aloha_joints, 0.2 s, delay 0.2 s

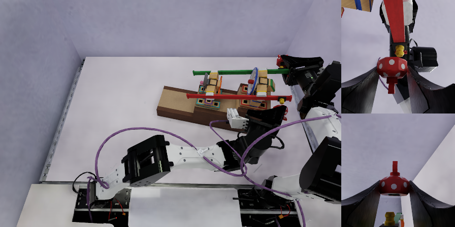R joints -22 82 52 24 -25 75, 442 -377 276, 99 5 -9, -8 -23 -97, 42. L joints -80 130 100 33 -50 -98, 228 -303 268, 87 -49 3, 6 18 98, 42. Camera -110 32 836, 51 2 -86, 1 -100 -2
[-1.395, 2.263, 1.751, 0.574, -0.871, -1.715, 0.51, -0.380, 1.438, 0.909, 0.419, -0.439, 1.303, 0.51]

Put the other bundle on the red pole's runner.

[-1.393, 2.258, 1.744, 0.567, -0.854, -1.713, 0.00, -0.373, 1.423, 0.894, 0.433, -0.442, 1.305, 0.00]
